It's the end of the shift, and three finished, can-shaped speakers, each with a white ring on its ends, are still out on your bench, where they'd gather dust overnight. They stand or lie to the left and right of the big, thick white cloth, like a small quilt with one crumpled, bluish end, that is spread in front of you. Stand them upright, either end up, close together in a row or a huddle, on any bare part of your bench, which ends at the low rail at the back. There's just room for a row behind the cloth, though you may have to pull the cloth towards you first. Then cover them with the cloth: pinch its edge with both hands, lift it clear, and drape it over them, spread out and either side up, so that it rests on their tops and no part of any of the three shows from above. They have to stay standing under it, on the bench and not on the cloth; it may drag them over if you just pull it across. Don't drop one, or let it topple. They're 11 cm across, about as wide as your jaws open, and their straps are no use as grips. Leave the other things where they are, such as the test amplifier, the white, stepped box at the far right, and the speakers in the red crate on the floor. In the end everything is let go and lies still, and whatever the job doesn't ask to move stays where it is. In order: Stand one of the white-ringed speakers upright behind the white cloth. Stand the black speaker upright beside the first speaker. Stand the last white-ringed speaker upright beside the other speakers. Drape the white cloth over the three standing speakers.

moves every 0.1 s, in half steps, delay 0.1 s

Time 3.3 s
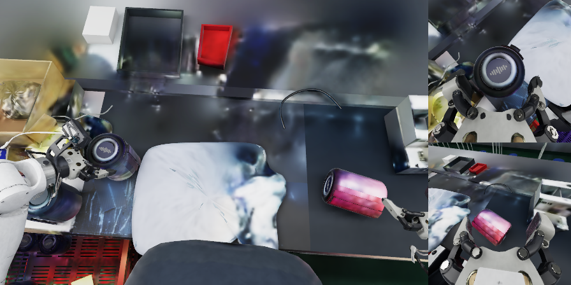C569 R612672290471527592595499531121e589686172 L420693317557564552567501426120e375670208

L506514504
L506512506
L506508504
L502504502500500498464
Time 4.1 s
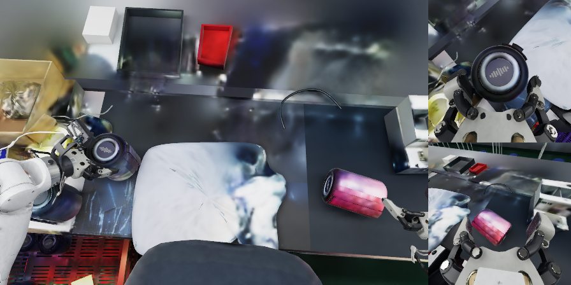C569 R612672290471527592595499531121e589686172 L421696318556564552567501426117e376670209

hold
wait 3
L502466498
L502432500
L517406519
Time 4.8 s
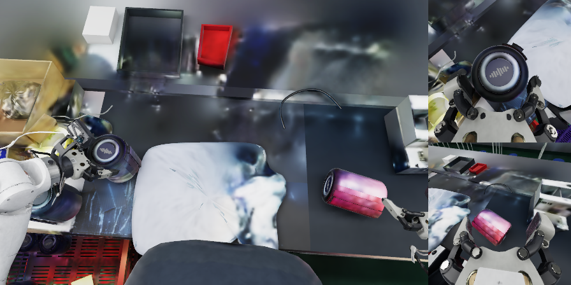C569 R612672290471527592595499531121e589686172 L422694317557566550567498426117e375669210

L534398534506496500490
L554432539506494500490
L560466543506494502490
L566482543504494500490
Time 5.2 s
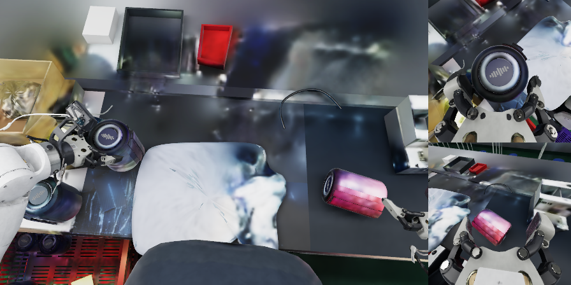C569 R612672290471527592595499531121e589686172 L429681323554566553571499429117e372664218

L541482528
L541484526504498498490
L552488538502492500490
L566486543502494498490
